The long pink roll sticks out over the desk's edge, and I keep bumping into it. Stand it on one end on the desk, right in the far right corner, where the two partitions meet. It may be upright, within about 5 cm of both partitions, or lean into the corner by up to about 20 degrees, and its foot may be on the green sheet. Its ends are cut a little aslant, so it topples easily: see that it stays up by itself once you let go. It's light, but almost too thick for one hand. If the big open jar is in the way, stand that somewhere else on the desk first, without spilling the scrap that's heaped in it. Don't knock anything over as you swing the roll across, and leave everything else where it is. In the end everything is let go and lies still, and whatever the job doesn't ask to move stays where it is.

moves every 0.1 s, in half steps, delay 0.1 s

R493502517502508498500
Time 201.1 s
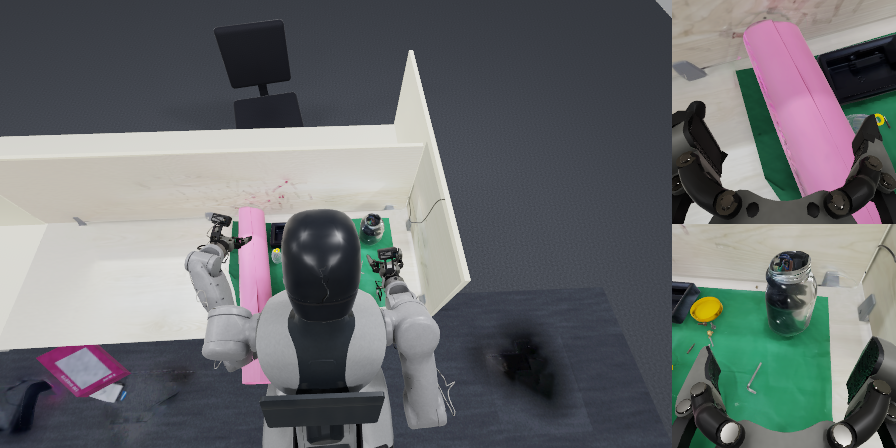C562 R550804386482528594598501519121e568781249 L402803403517560579598502478121e423795289

R485504536505516495500
R474504546509518496500
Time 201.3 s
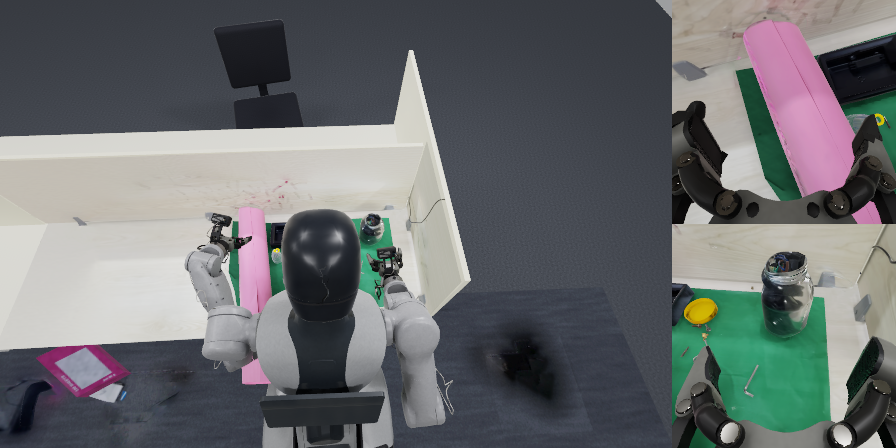C562 R550805388487528595599499514121e567782250 L402803403517560579598502478121e423795289

R474504548509518498500
R475504542507516497500
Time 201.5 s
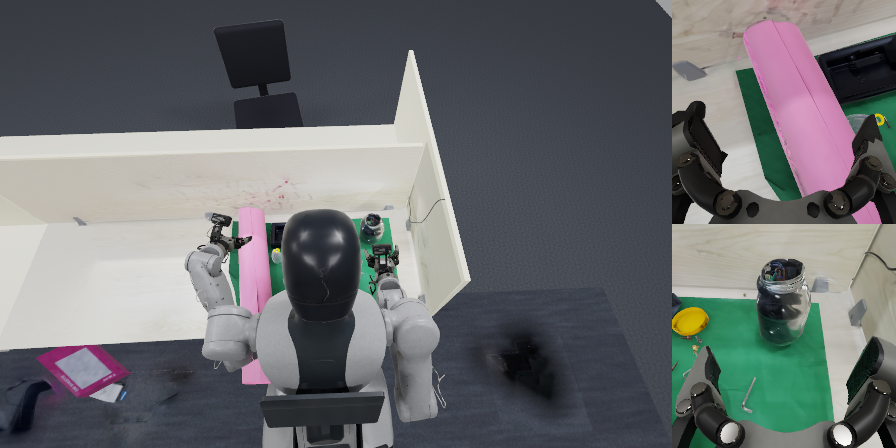C562 R548806393494525597600496507121e562786254 L402803403517560579598502478121e423795289

R478500536507514497500
R482500529506512499500
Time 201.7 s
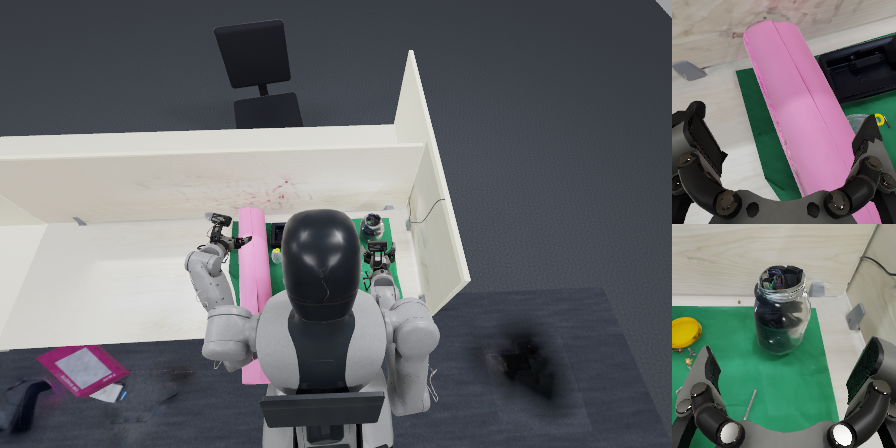C562 R546806396499524597600495503121e559788257 L402803403517560579598502478121e423795289

R485500525504510499500
R487502522504508499500
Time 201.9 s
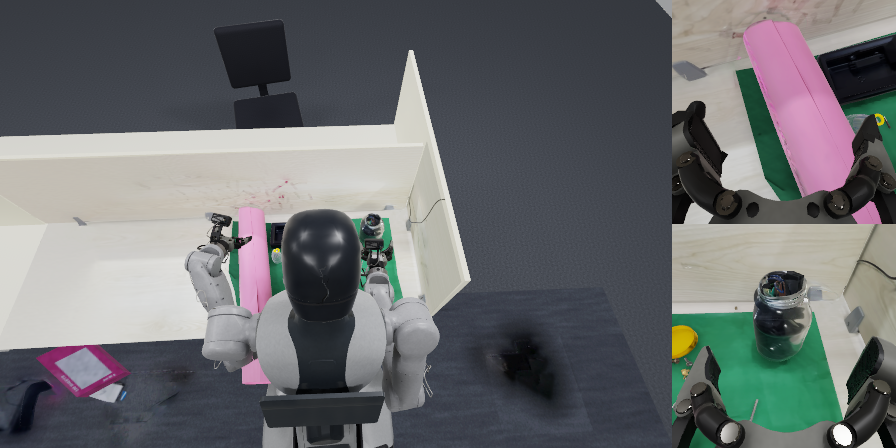C562 R545806399504521598600494497121e555791260 L402803403517560579598502478121e423795289

R488500520504506499500
R494500511
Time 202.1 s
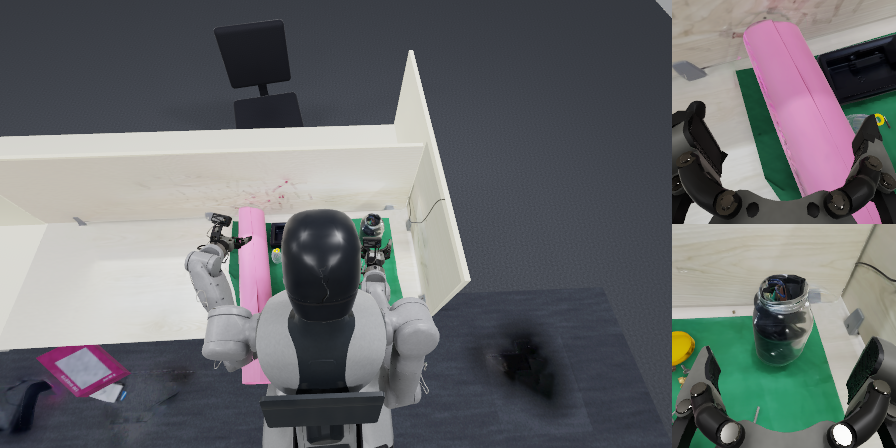C562 R544807401507520598600493494121e553792262 L402803403517560579598502478121e423795289

R494498511502504500500
R493500513502506498500
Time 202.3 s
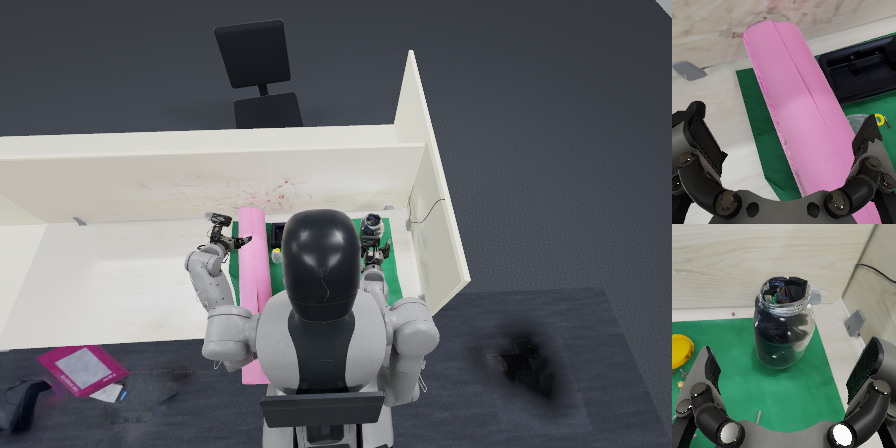C562 R543807402509520598599493493121e552792263 L402803403517560579598502478121e423795289

R491500513
R492500511502504500500
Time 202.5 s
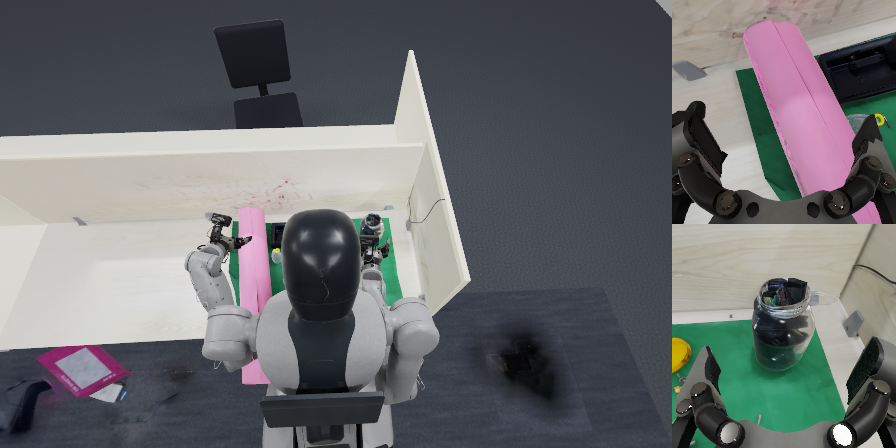C562 R543807403510519598599492491121e551793264 L402803403517560579598502478121e423795289

R493498513502506498500
R491498513
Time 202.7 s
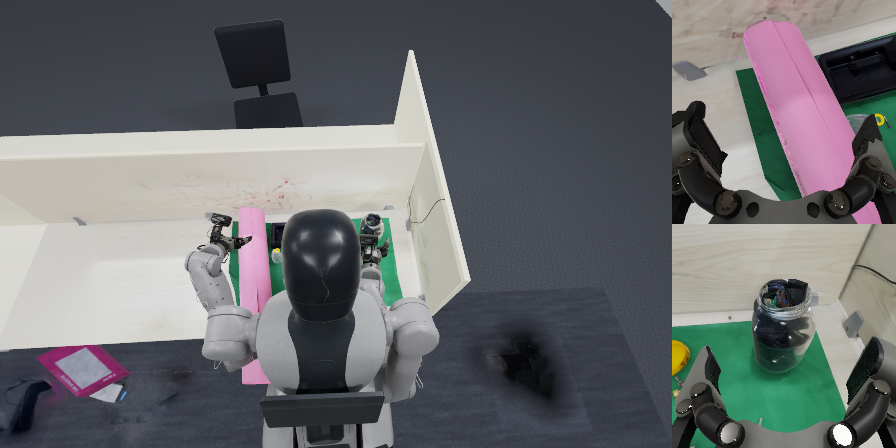C562 R542807404512519598599492489121e550793265 L402803403517560579598502478121e423795289

R496498507
hold
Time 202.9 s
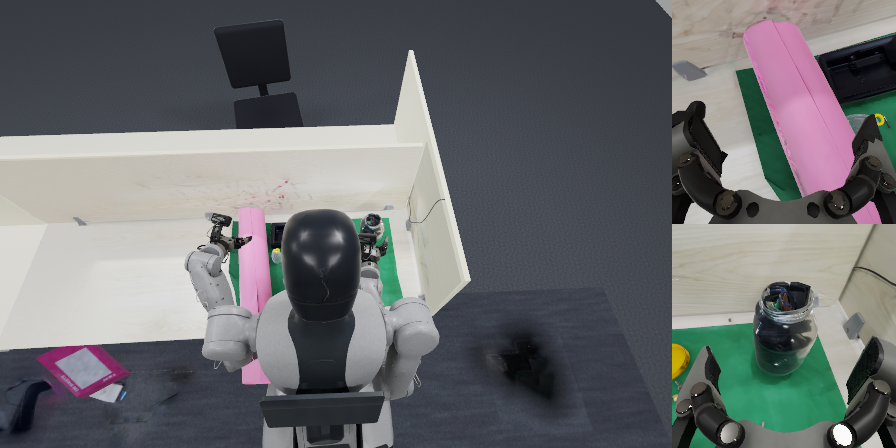C562 R542807405513518597599491488121e548794267 L402803403517560579598502478121e423795289

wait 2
R502504523502506500500
R505508546502510500500
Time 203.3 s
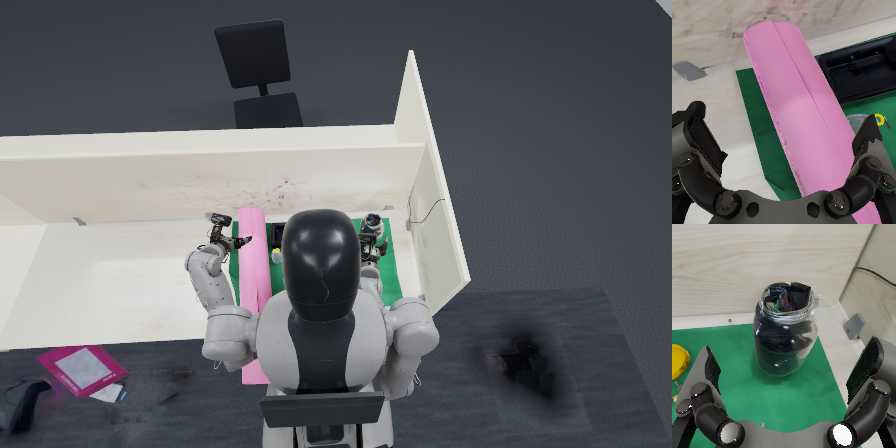C562 R542808406514518597599491487121e548794268 L402803403517560579598502478121e423795289

R505506556500510500500
R507506555500510500500
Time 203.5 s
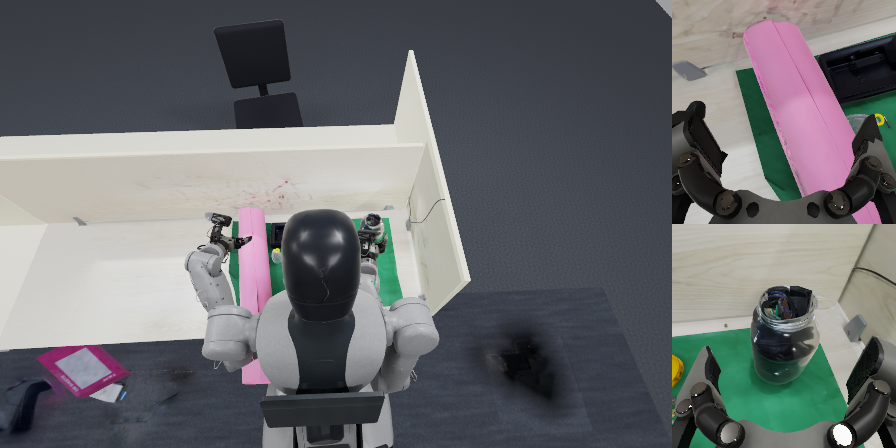C562 R542809409516517597598492485121e546795271 L402803403517560579598502478121e423795289

R507504546502508500500
R507504538502506500500
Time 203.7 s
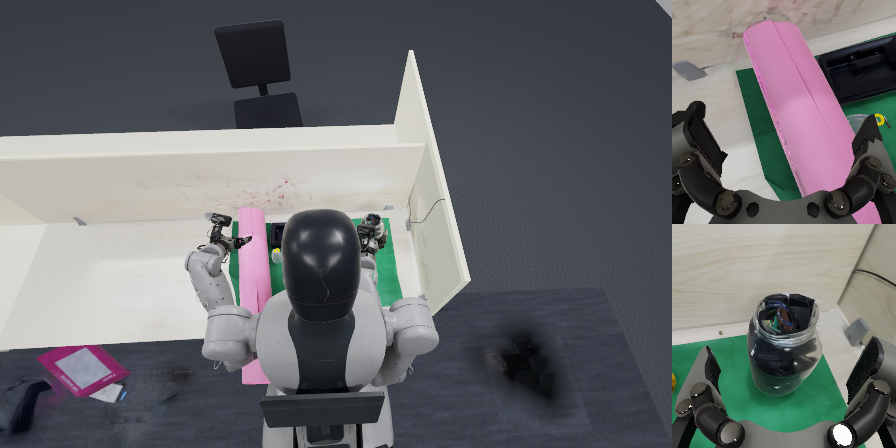C562 R542810416520518596598492481121e544797278 L402803403517560579598502478121e423795289

R508502532500506500500e505508538
R507502528500506500500e507508534
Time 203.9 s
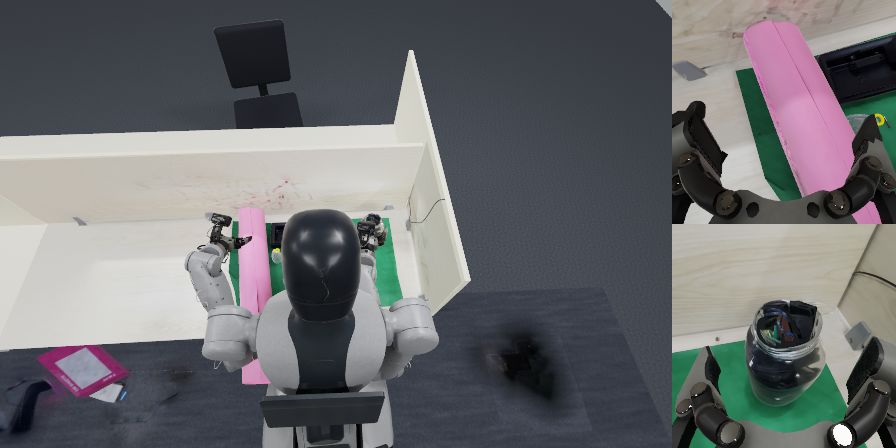C562 R543810418522518596597492479121e543798281 L402803403517560579598502478121e423795289

R504500523502504498500
R502502521
